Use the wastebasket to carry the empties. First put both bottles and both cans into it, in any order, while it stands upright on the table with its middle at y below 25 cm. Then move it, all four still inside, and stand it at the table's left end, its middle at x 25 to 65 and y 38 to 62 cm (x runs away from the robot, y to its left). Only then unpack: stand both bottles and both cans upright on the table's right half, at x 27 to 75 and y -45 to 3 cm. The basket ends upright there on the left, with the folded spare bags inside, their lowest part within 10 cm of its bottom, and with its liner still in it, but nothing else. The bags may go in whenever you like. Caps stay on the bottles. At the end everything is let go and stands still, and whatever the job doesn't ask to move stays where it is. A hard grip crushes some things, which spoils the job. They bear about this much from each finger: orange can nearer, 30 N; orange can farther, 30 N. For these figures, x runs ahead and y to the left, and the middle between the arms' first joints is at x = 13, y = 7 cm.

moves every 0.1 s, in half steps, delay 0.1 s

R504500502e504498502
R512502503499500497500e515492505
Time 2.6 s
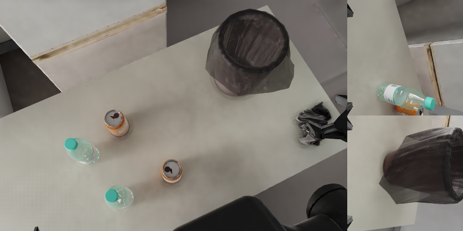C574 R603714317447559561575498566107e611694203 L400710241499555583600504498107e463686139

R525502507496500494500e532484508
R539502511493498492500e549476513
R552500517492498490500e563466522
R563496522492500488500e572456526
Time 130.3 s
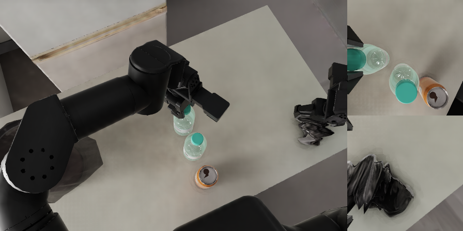C574 R612743315500600500597500475106e649639258 L509705314511599491438500422042e445617264

L502502496498500499505
hold
hold
hold
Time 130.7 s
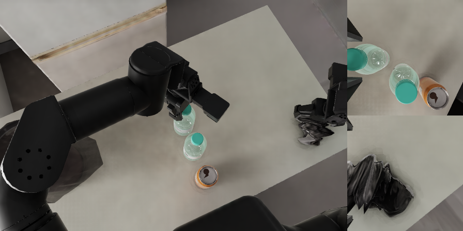C574 R612743315500600500597500475106e649639258 L509705313511599491438500422053e444618263

L495474498
L491448496
L467428492503500499520
L445426482503502499520e439474460
L459454488500500500514e455492473
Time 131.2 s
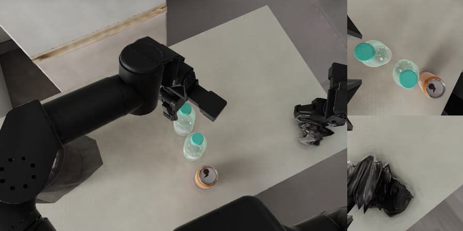C574 R612743315500600500597500475106e649639258 L504696311510599491437499422064e441614261

L490484498
hold
hold
hold
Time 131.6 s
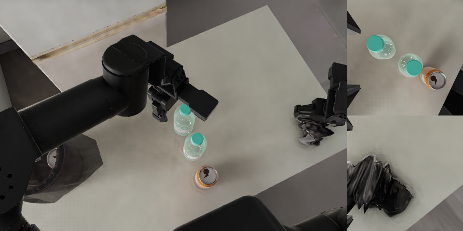C574 R612743315500600500597500475106e649639258 L501692310511599491438499422072e435612257

hold
L483498503502496501500e492496494
L431494508502488505500e472484474
L361486512502474510500e447468448
L303476504501462512500e426458421
L269470482502454510500e414458393
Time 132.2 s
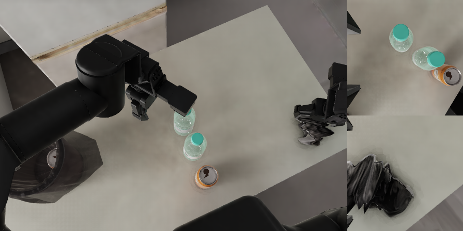C574 R612743315500600500597500475106e649639258 L477689312507600493450497413072e426608247

L259468455500448504500e411466370
L274472427500446496500e415480357
L307484407501446487500e425498350
L351500398501452478500e437518353
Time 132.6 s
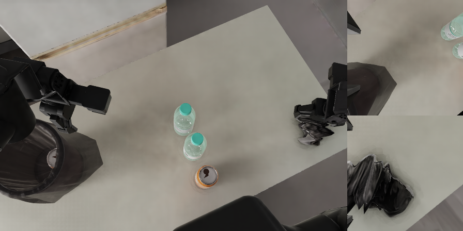C574 R612743315500600500597500475106e649639258 L437685302509599496480498402072e412604225

L397512403501460474500e451534370
L434518418503468475500e465542392
L466520439504478477500e477538419
L487514466503488484500e488526453
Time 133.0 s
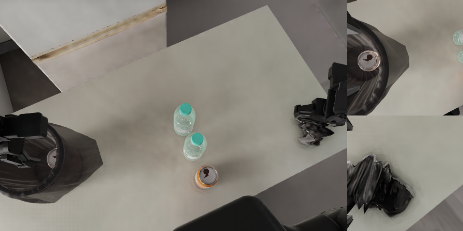C574 R612743315500600500597500475106e649639258 L418687284526597501506499400072e402610202

L497504488501496494500e495512482
hold
hold
hold
